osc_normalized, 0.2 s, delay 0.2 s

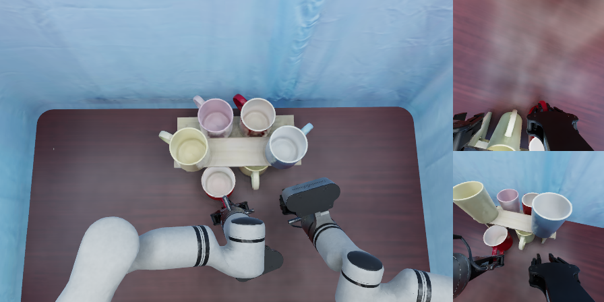R 323 -165 105, 48 12 -87, 26 -97 0, 28. L 293 -15 56, 20 7 -98, -30 95 1, 14. Camera 255 -8 983, 19 -1 -98, -5 -100 0

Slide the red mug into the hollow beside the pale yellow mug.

[0.000, 0.000, 0.000, 0.000, 0.000, 0.000, 0.08, 0.039, 0.020, 0.001, 0.001, 0.001, -0.053, 1.00]
